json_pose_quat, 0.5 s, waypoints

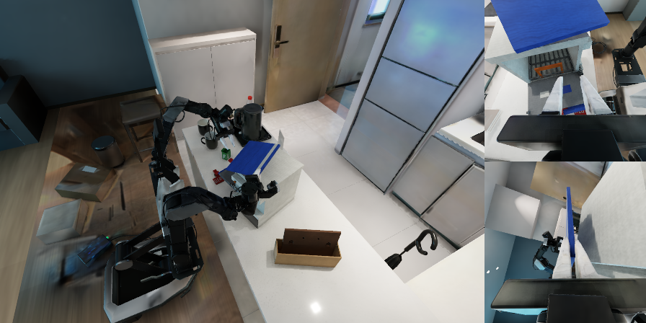R 396 -243 343, 60 80 0, 27 -19 -94, 10. L 367 32 281, 11 -89 -44, -99 -10 -6, 35. Camera 87 -825 1055, 27 66 -70, 93 -38 0
{"right": {"position": [0.396, -0.243, 0.343], "rotation": [0.626, -0.698, 0.106, -0.332], "gripper": 0.010}, "left": {"position": [0.367, 0.032, 0.281], "rotation": [0.336, 0.620, -0.581, 0.406], "gripper": 0.035}}

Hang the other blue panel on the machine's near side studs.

{"right": {"position": [0.328, -0.192, 0.343], "rotation": [0.574, -0.728, -0.083, -0.366], "gripper": 0.000}, "left": {"position": [0.273, 0.113, 0.328], "rotation": [0.374, 0.578, -0.629, 0.360], "gripper": 0.034}}
